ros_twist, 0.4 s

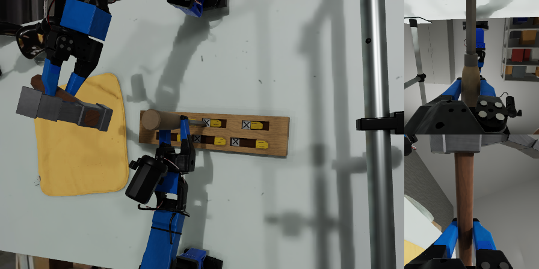R 90 -66 373, 32 95 1, 33 -12 94, 16. L -5 -27 182, -4 -100 -6, 100 -4 0, 29. Camera -273 -21 699, 38 2 -93, -92 -3 -38

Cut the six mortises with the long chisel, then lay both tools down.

right_twist: {linear: {x: 0.000, y: 0.000, z: 0.000}, angular: {x: -0.01, y: 0.01, z: 0.01}}
right_gripper: {position: 0.000}
left_twist: {linear: {x: -0.002, y: -0.001, z: 0.007}, angular: {x: 0.00, y: 0.00, z: 0.00}}
left_gripper: {position: 0.000}
